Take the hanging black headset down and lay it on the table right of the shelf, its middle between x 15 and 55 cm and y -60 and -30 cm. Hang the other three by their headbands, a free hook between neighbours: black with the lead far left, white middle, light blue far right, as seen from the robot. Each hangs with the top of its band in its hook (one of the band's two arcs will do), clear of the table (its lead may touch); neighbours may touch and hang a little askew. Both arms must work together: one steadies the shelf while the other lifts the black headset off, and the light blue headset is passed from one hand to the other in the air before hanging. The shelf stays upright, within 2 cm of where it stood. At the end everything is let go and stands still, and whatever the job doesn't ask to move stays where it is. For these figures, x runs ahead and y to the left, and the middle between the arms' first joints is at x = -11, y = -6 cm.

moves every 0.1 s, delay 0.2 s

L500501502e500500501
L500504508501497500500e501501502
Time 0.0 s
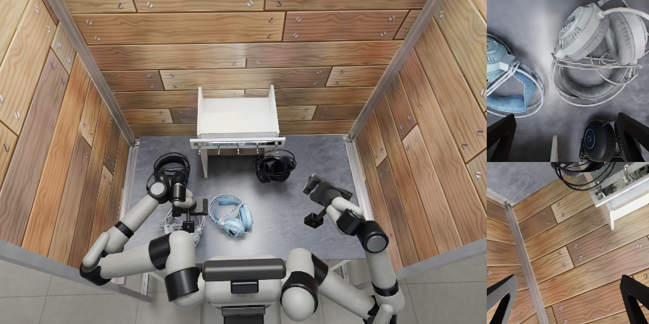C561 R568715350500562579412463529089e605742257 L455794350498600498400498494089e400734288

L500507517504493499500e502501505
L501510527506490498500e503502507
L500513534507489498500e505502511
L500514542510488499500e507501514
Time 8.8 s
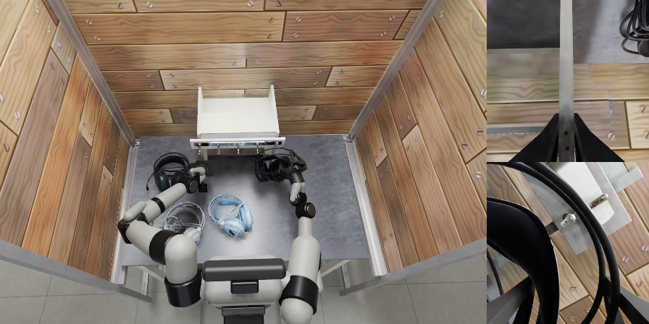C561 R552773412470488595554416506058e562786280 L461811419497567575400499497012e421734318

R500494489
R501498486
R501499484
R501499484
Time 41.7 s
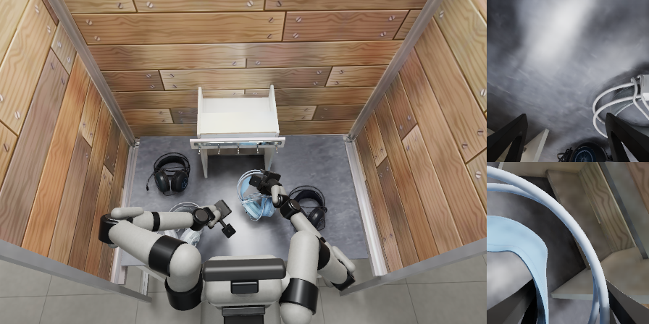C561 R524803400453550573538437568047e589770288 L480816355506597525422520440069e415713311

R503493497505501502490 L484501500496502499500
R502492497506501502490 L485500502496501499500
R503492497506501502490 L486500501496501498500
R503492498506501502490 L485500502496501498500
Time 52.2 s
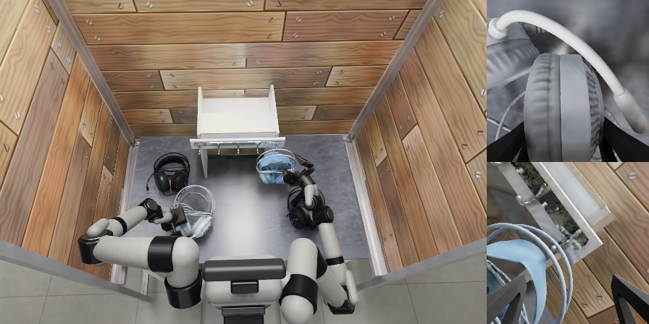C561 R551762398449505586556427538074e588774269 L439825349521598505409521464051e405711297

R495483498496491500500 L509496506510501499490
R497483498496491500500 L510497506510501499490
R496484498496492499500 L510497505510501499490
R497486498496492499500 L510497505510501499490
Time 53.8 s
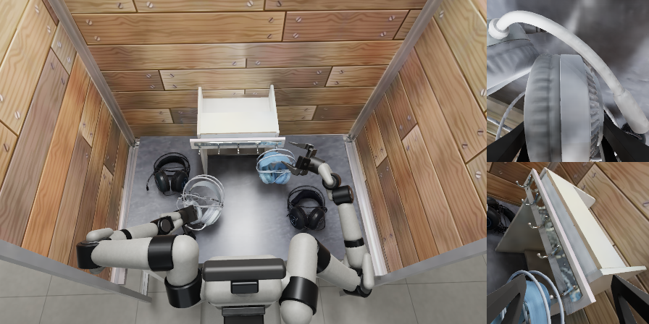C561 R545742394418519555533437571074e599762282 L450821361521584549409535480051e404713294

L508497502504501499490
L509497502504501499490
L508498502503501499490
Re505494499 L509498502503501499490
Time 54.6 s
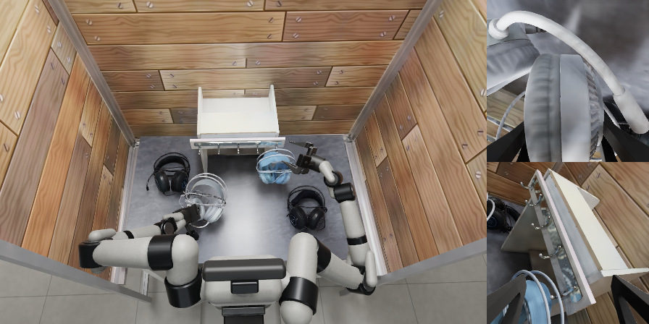C561 R546741394418521553531438573074e601759283 L453820364522579557409537483051e405715294

L508498502504501499490
L508498501503501499490
L508498502503502499490
L507497502503502499490
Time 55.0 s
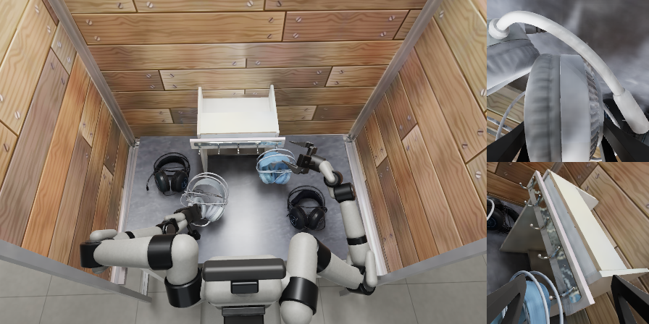C561 R546741394418520553531438572074e601759283 L455820365522577560409538485051e405716295

L505498501
Re504495499 L503499500
Re503495499 L503499499
L503498499
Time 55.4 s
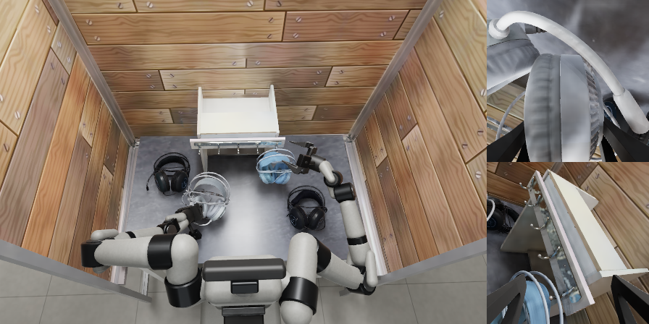C561 R546741394418520553531438572074e602759283 L456820366523575562409539487051e405717295

L502499499
L502499500
L501498501
hold
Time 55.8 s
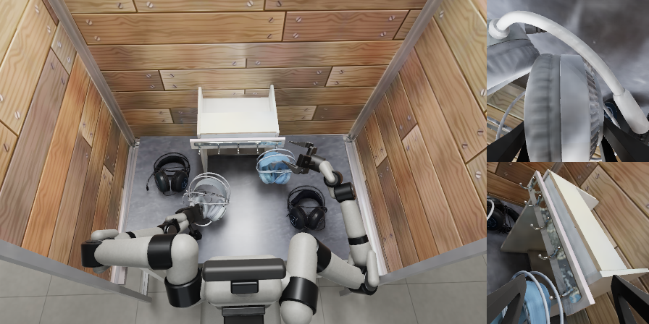C561 R546741394418520553531438572074e602758283 L456820365524575562409539487051e405718296

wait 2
L506500508504500500490e502507504
L523499528513502500490e507524513
L545495549523502499490e516545523
L565485559530500495490e525560526
L573475551531498490490e531563522
L564472536526496488490e532555515
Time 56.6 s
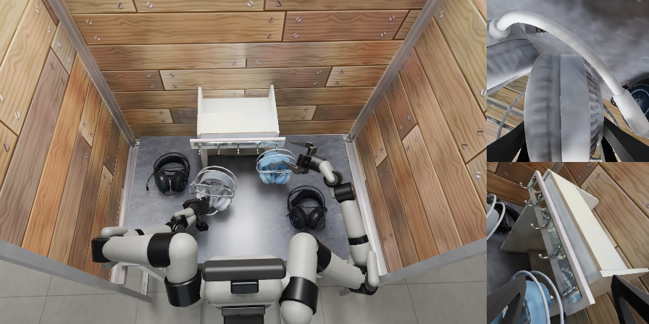C561 R546741394418521553531438572074e602758283 L466817380524558578408540499051e409727301

L540481519516496491490e523536508
L514493508506497496490e511516503
L498501503
L493503503
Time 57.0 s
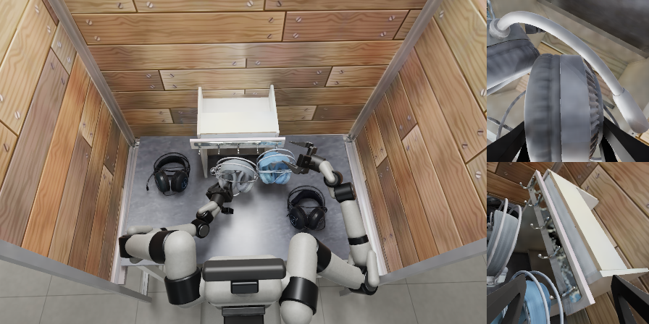C561 R546741394418521553531438572074e602758283 L489807393528527592414549512051e419746307

L494501503
L495500503
L497500502
L498501501
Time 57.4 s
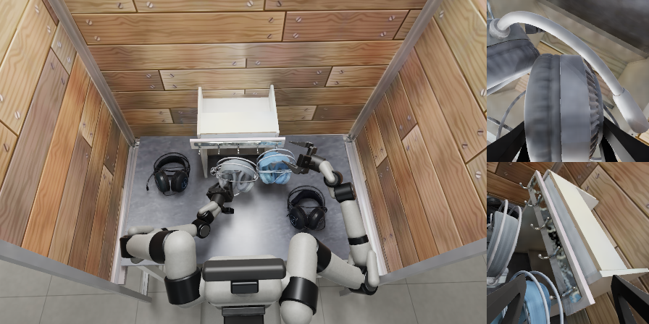C561 R546741394418520553531438572074e602758283 L488807394527527593414549511051e419746307

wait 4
L500500506
L501500512
L503500514499501500490
L508499509
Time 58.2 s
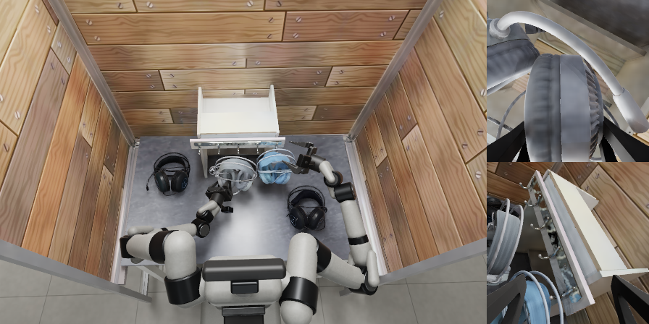C561 R546741394418520553531438572074e602758283 L486807395525526593413549510051e419746307

L509497508
L506498510
L506499510
L507499509500502500490
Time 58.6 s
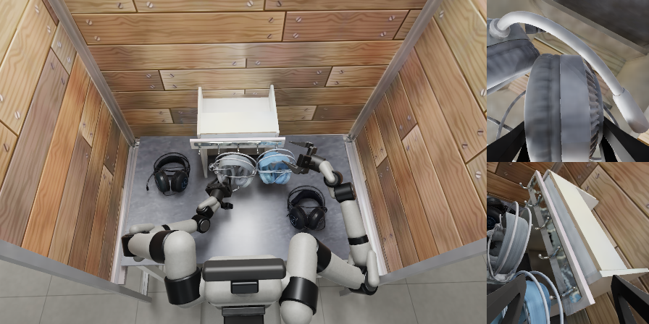C561 R546741394418520553531438572074e602758283 L486807400525527593413549509051e420747309

L508499507
L507499507
L506500507501502499490
L506501506501503499490
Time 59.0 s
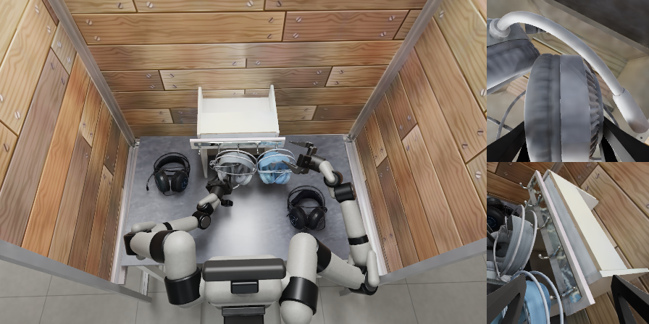C561 R546741394418520553531438572074e602758283 L487808403525527593413548510051e422748310

L506503504
L506504502500502499490
L507504502
L507503502501502498490
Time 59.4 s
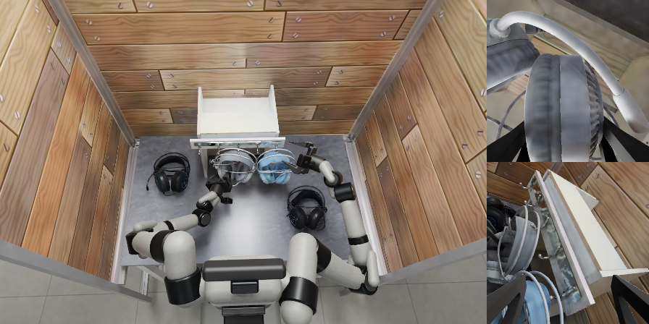C561 R546741394418520553531438572074e602758283 L487808406527525593413548512051e423749311

L507502503502502498490
L506503503
L506502502
L507500503502502499490
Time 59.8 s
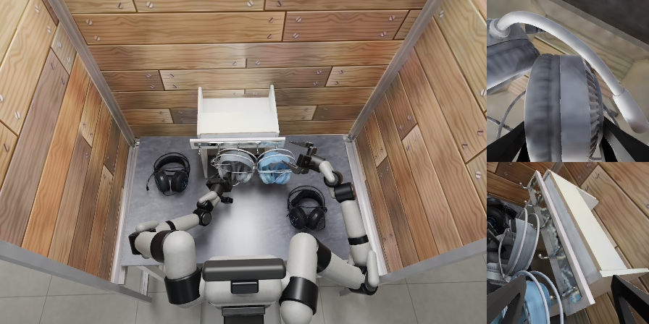C561 R546741394418520553531438572074e602758283 L487810407528524593414549513051e425751311

L507500503503503498490
L507501503503503498490
L506501502502502499490
L507499501501501499521
